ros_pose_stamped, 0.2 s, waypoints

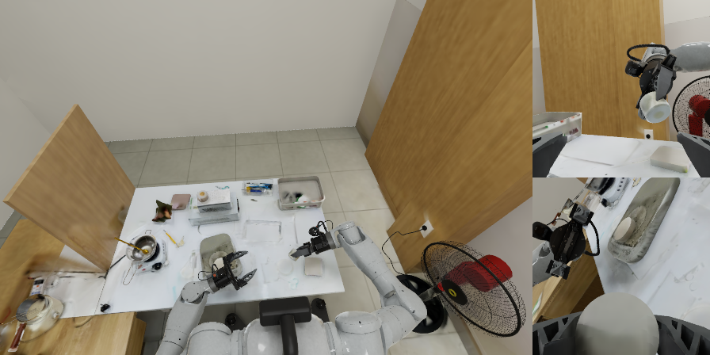R 358 -102 145, -9 92 -39, 55 -27 -79, 46. L 337 97 156, 38 -91 13, -92 -40 -8, 79. Camera -76 45 1201, 64 -4 -76, -8 -100 -1
right_pose: {position: {x: 0.3582, y: -0.1023, z: 0.1455}, orientation: {x: -0.788, y: -0.267, z: -0.123, w: 0.541}}
right_gripper: {position: 0.0457}
left_pose: {position: {x: 0.3372, y: 0.0974, z: 0.1563}, orientation: {x: 0.534, y: -0.385, z: 0.642, w: 0.392}}
left_gripper: {position: 0.0788}

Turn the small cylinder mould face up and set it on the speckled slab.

right_pose: {position: {x: 0.3586, y: -0.0920, z: 0.1481}, orientation: {x: -0.782, y: -0.230, z: -0.110, w: 0.569}}
right_gripper: {position: 0.0000}
left_pose: {position: {x: 0.3382, y: 0.0923, z: 0.1561}, orientation: {x: 0.527, y: -0.390, z: 0.643, w: 0.397}}
